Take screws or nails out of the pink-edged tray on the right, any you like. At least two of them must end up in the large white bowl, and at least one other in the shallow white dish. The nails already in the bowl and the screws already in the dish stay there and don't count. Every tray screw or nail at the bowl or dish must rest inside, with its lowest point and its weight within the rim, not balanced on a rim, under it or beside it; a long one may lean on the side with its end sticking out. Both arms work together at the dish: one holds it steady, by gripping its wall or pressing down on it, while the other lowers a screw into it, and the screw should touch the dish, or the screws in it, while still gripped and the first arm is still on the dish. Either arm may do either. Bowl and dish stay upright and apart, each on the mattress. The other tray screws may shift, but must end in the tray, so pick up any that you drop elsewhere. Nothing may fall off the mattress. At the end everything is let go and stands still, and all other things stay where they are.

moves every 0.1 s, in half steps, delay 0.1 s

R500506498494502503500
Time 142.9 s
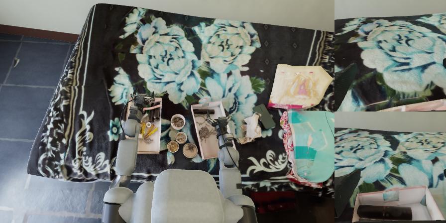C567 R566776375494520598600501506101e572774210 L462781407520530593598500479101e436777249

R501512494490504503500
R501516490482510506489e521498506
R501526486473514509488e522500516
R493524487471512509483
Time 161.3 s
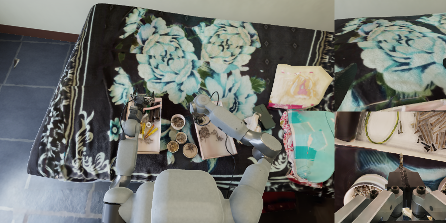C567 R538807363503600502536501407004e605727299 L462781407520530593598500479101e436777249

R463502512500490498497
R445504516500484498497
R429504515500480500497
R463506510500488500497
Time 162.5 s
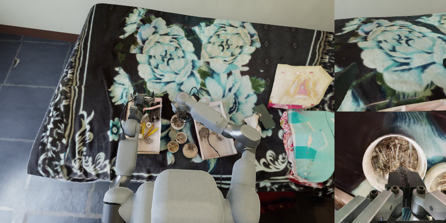C567 R515811368502600502557500418004e586728309 L462781407520530593598500479101e436777249

R490514501500494498497
R488514499
R490512501500496500497
R496508500
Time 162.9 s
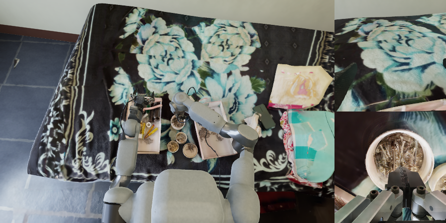C567 R513813368502600502560500420004e584729310 L462781407520530593598500479101e436777249

R498506498
R500504500
R500504500
R500504500
R498504498
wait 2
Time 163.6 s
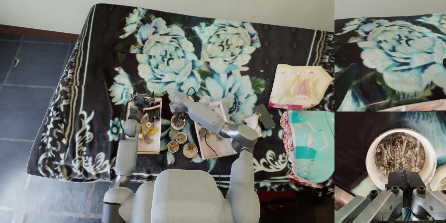C567 R512814368502600502560501420004e584729310 L462781407520530593598500479101e436777249

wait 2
R500516496 L509504487498500500500
R501532492 L518510474494502501500
R503538488 L532518457490502503488e471496475
R503532490 L539520446488502503488e465494469
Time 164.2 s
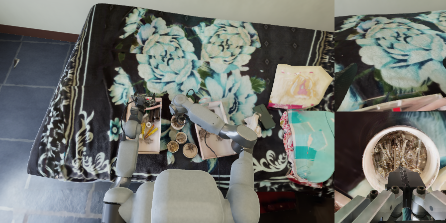C567 R512818368502600503561501421004e583731309 L464783403520533592598500479099e436777247

R501526492 L545520443488504505491
R502514496500500500514 L545520443488504503487
R502504498500500500509 L542520441488504503489e477494474
R500500502500500500506 L542520440488504503493e470492477
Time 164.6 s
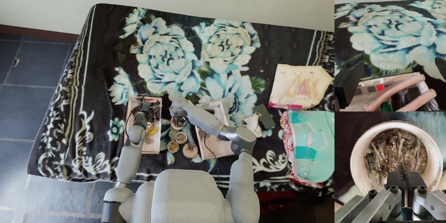C567 R512822366502600502561501421012e583733308 L472787391520543588597500478081e432776241

L528512461492504503500
R502490500500498500500 L532514461492502503489
R502482500500494500500 L533520448488502503489e482494486
R504476500500494500500 L548522437486504501493e476492484
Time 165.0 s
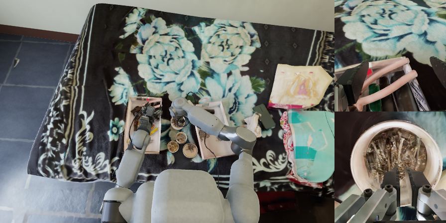C567 R512821366502600502562501421012e584733308 L477790383520548585597501477073e429776238

R504484500 L526512461492504505500
R510474497500490500500 L532512461492504503490
R517460490500484500500 L533520448488502503490
R521450492502484500500 L546520439488504503493
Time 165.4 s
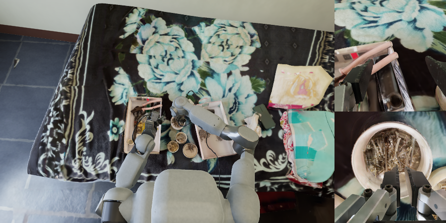C567 R514816365502600502568500426012e587730308 L484795372520557580597500476061e423773237

R512466495500490500500 L533508465494504503500
R523478486500488500500 L532510463492504503489e461484528
R540482474500482500500 L533516452488504505489e455480537
R551480469500480500500 L545514443490506505493
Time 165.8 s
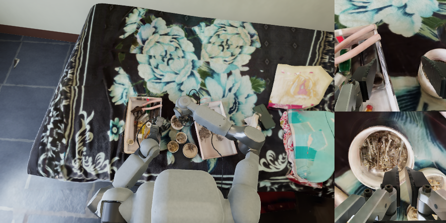C567 R518811362502600503574500433012e592728307 L490797364520562576597500475054e415771241

R528486481500488500500 L533506465494504503500
R532492479500488500500 L530512463492504501469e484492524
R545496469500482500500e554478477 L533516452490502503469e485490530
R561500464500482500500e563474468 L544518441488504503479
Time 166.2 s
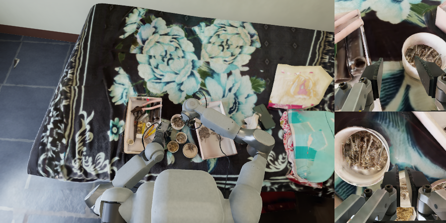C567 R526809357502600503581500442012e601726303 L496801355520567571596501473032e412769245

R536498476500488500500 L533508465494504503494
R534498475500488500500 L531510465492504503500e498498524
R545498467500482500500 L535518452488502503500e501498530
R562500462500482500500 L545518447488504503500
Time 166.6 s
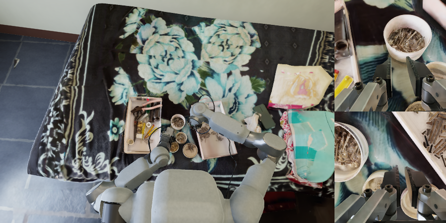C567 R535809351501600503587501451012e610722297 L502804346519573566596501472019e412769248

R534500477500488500500 L531510467494504501500
R534502475500488500500e530476479 L531512469492502501500e507500525
R547502467500482500500e541470468 L536522458488502503500e515504531
R563502464500482498500 L546524455488504503500
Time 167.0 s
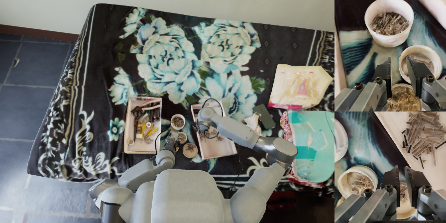C567 R544809345500600504592501461012e619719291 L509807338518578560596500470019e415770252

R541510472500482500500 L540524458490504503500
R528516479500486500500 L533522465490502503500e515502527
R522518482498488500500 L525520469490502503500e506496540
R521516486498490500500 L521508484
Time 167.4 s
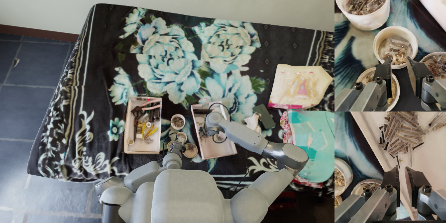C567 R552811340500600504596501472012e625716284 L516812330518583553595499469019e420771255

R517512490500494500500 L519508484496502502500
R513510491e508482497 L515508484e500492536
R509510493500496498500e504480504 L511508489e489484547
R510508497500494498500 L506504497500502502500
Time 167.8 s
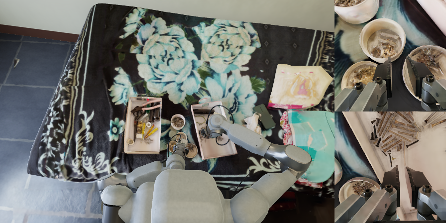C567 R555814337500600503597501477012e627714282 L520814326518584551595499468019e421771261

R506510497 L509506491
R508510497500496500500 L509506491496500500500e500488536
R510512495 L509506489e497484547
R508508497
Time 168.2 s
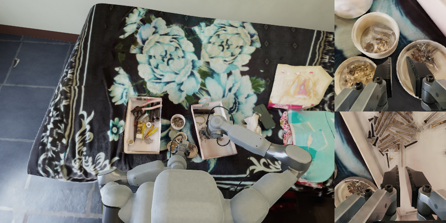C567 R556816337500600504598501480012e628713282 L522815324518586548595498468019e420769266

R504504500
hold
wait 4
R502520504 L500516498
R503540508 L498530496
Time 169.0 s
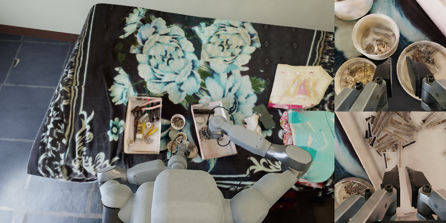C567 R556818338500600504598501480012e627714282 L522816325518585549595499468019e420768270

R502548502 L497540492e489490513
R502546502 L497542492e492490517
R502530500 L498530498
R502518498 L498524500
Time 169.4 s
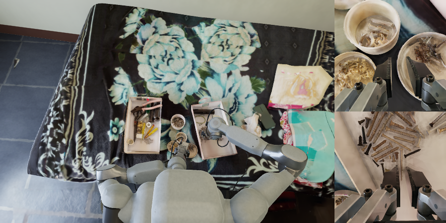C567 R557826338500600503598501480012e626717283 L521823324517586549595499468019e418766271

R500506500500498500488 L502512500500502500481
R500506498500498500488 L500504498500500502481
R500504496500500500495 L500500498500500500490
R500504496 Le499496508
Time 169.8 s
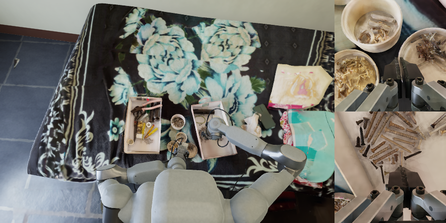C567 R557827339500600504598501481003e626718283 L521824324517586549595500468003e418766271

R500504496
R500504496
R500484496
R500466496
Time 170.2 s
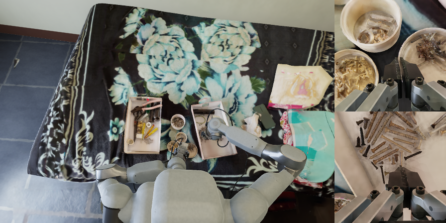C567 R557827338500600504598501481003e626717283 L521825324517586549595499468003e418766272

R500458504
R499470510
R499476508 Le500492516
R500476504e503480506 Le500492520
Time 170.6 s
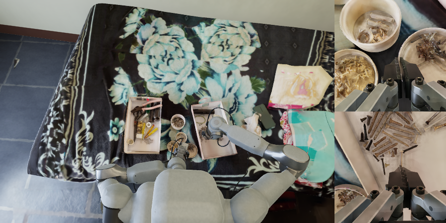C567 R557821337500600503598500481003e627715282 L521825323518586549595499468003e418766272

R501474508e503478506
R501478506
R500480504
R500480504
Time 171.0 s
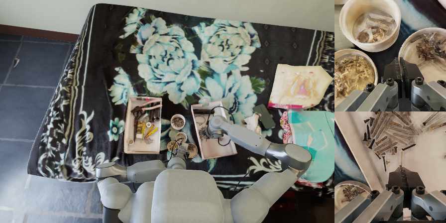C567 R557818338500600503598501481003e627712283 L521825323518586549594499467003e417765274

R501480506
R499484506
R501488506 Le501494512
R500492504 Le501496512
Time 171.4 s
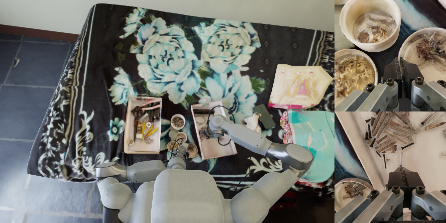C567 R557816337500600503598501481003e628711282 L521825323518586549595499468003e417765274

R501492506
R501494506e499490506
R501494506
hold
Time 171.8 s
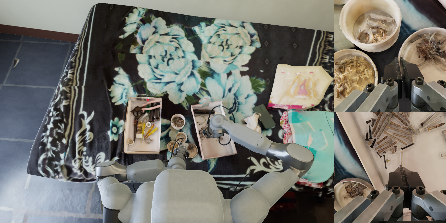C567 R557815338500600504598501481003e628710283 L521824323518586549595499467003e417764275

hold
hold
R496492498500496500498
R494484497502492500498
R487474489506482503498
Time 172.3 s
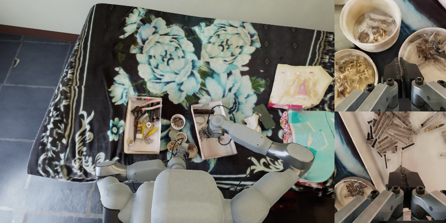C567 R556814338500600504598501483003e628710282 L521824323518586549595499467003e417764275

R480470484508474503498
R470476477511468505498
R461484474513462507498
R462494466511462505498
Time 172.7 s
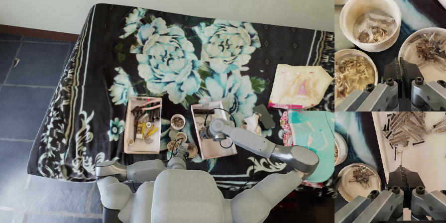C567 R552809335496599511600504503003e630708280 L521824323518586549595499467003e417764275

R460500462511464505498e507484493
R458502462511464505498e506480495
R462500464511462505498
R462502464511462505498
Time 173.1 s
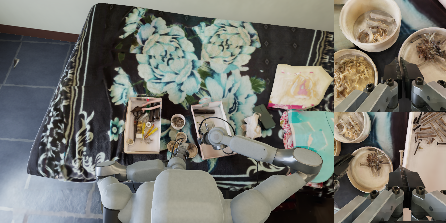C567 R543808328488598518595506530003e632706277 L521824323518586549595499467003e417764275

R464504461511464505498
R464512461509464505498e500480504
R468520465509464505498e499476510
R477526474510464503498
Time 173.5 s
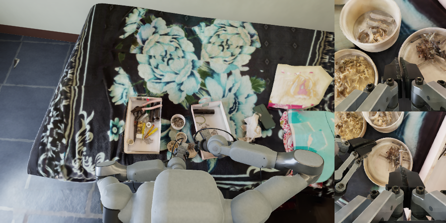C567 R536809322479595522583506555003e633705276 L521824323518586549595499467003e417764275

R482528478508470503498
R488524481504480502498
R492522485502484502498e492476521
R491518489504484502498e489468527
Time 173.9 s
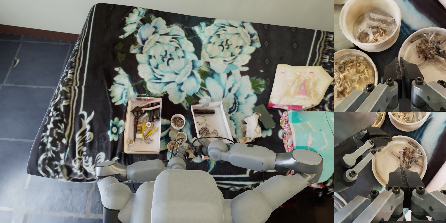C567 R531814318472593523570504571003e633704277 L521824323518586549595499467003e417764275

R499514494506486499498
R497514492504488502498
R495514492502488502498e488478521
R497514492502488500498e485474528
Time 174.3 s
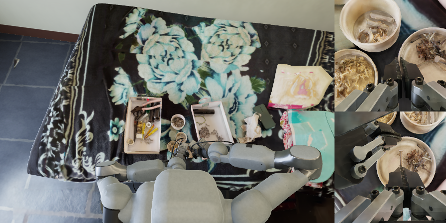C567 R530816316468592523563502578003e631700280 L521824323518586549595499467003e417764275

R500512496504488498498
R500508496502492500498
R500504498
Re495488511
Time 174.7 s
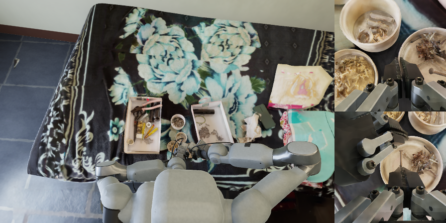C567 R529818315466591523557501582003e629697284 L521824323518586549595499467003e417764275

Re495488511
hold
hold
hold
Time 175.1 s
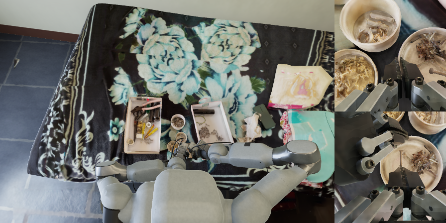C567 R529818315466591523557501582003e629696284 L521824323518586549595499467003e417764275

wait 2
R500512500
R502522500
R504528496
R502526496e486500520
R502520496e486496520
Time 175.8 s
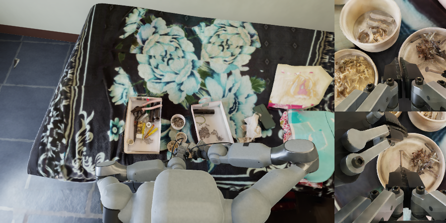C567 R529822315466591523557501582003e628698286 L521824323518586549595499467003e417764275

R506516499
R504514502
R500516500
R500514498
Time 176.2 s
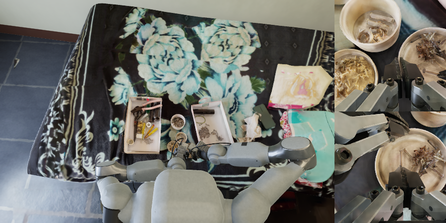C567 R530825316466591523557501582003e626698288 L521824323518586549595499467003e417764275

R502512496
R502508498e493496511
R502506498e493494511
R504504496
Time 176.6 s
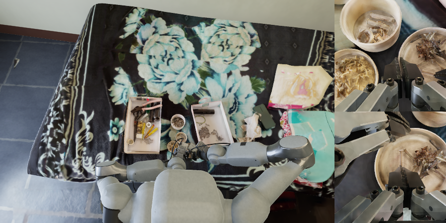C567 R529826316466591523557501582003e625698289 L521825323517586549595499468003e417764275

R504504496
R504504496
R504504496
R504504496
R504504496
R504504498
R504502498
R504502498
R504502498
R502502498
R502502498
R502502498
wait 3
R502504498
R502506498
R502506498
R502506498
R502504498
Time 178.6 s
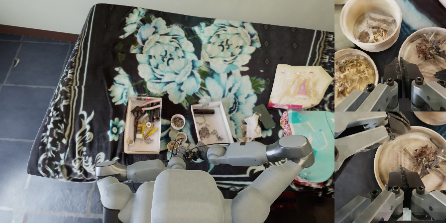C567 R529827316466591523557501582003e625698290 L521825323517586549595499468003e417764275

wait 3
R500504498
R500506498
R500506498
R500504498
hold
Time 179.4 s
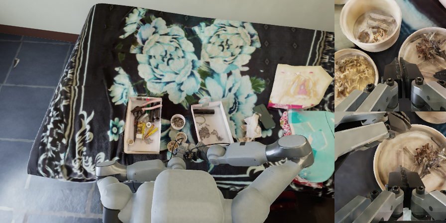C567 R530828315466591523557501582003e624698290 L521825323517586549595499468003e417764275

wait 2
R500502500500500500514
R500502500500500500510
R498500500500500500507
hold
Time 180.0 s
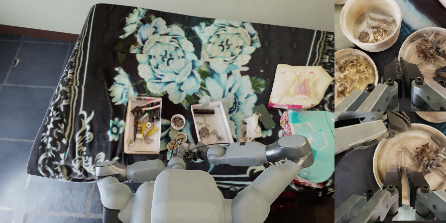C567 R530828315466591523558501582010e624698290 L521825323517586549595499467003e417764275

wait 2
R498490498 L500500500500500500514
R498482498 L500500500500500500514
R504460498500500502507 L500500500500500500511
R506440499502500504506
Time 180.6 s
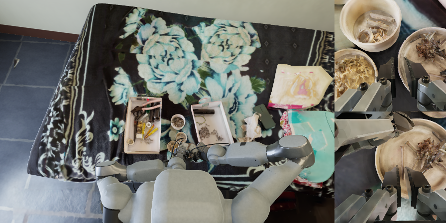C567 R531827314467592521558501582012e626697289 L521825323517586549595499467014e417764275

R513432493504500504519 L500488500
R521432484502500502516 L500474500
R515446486502500502511 L500474502
R504460498504498504511 L492462497500500500515
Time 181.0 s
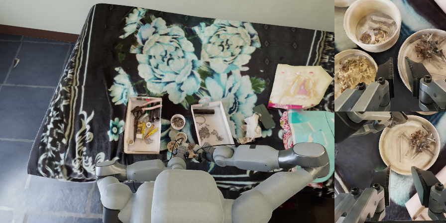C567 R536816311468592522558501581030e632690280 L521822323517586549595499467016e417764276

R502470498502498504509e505468487 L483454490500500500515e485486512
R504474502502500502506e501466494 L485450491502500498510e483484514
R502476502 L487460491
R496480502 L493476493
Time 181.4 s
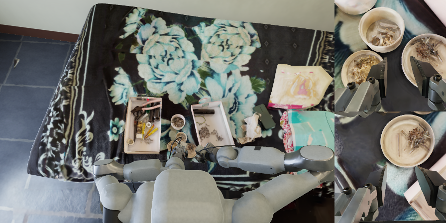C567 R539812309468592522558501582039e634685276 L518813322517586549595499468030e415762277

R492486505 L491480495500500500511
R493490507e491480513 L490482497500500502510
R493492507e490478517 L492482497500500500507e491486515
R493492509 L492486497e490484517
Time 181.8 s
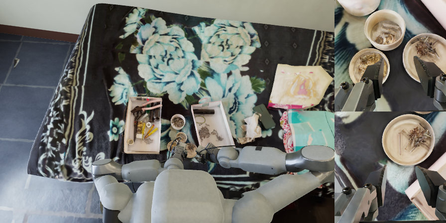C567 R539810308467592522558502581040e634683276 L516809320517586549595500467039e413761278

R494494505 L492486497
R496496502 L493488495
R498498502 L493488495
Re488480517 L494492497
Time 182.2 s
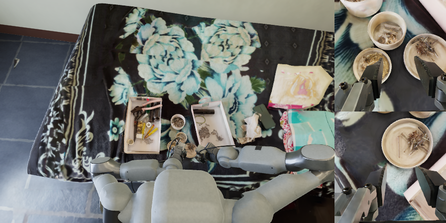C567 R538810309467592522558501582040e633682277 L515807319517586549594499467040e412759280

Re489482515 L496496500e497490512
Le497490512
hold
hold
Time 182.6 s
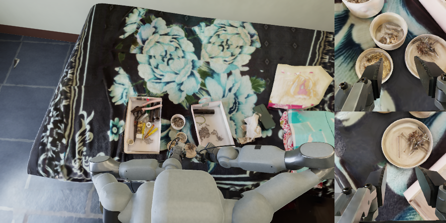C567 R538810309467592522558501582040e632680278 L515806319517585549594499467040e411758281

hold
hold
hold
hold
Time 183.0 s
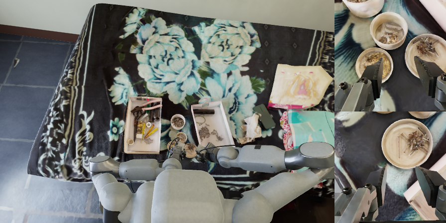C567 R538810309467592522558501582040e632680278 L514806319517585549595499467040e411758281

hold
hold
hold
hold
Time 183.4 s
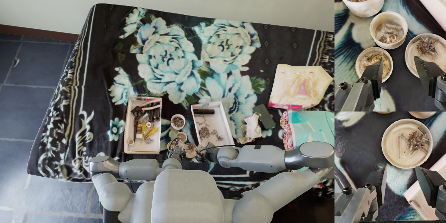C567 R538810309467592522558501582040e632680278 L514806319517586549595499467040e411758281

hold
hold
hold
hold
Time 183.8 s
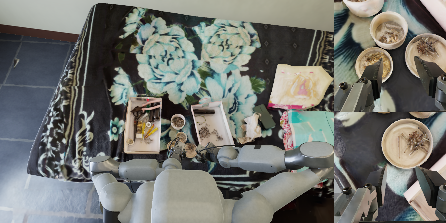C567 R538810309467592522558501582040e632680278 L514806319517586549595499467040e411758281

hold
hold
hold
hold
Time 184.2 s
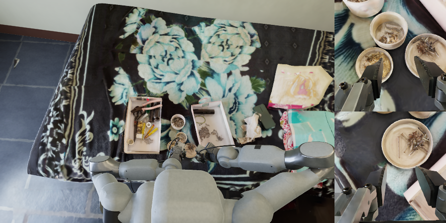C567 R538810309467592522558501582040e632680278 L514806319517586549595499467040e411758281

done
